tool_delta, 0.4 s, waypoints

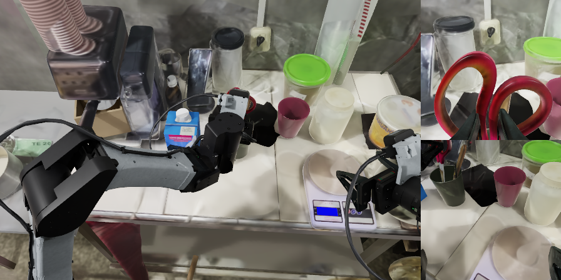R 278 499 313, -40 43 81, 90 0 44, 98. L 45 536 513, 24 15 96, 97 2 -25, 17. Camera 721, -3 79 61, 100 4 0

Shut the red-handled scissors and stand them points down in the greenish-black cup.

R500500500500500500501 L472501505500500500483
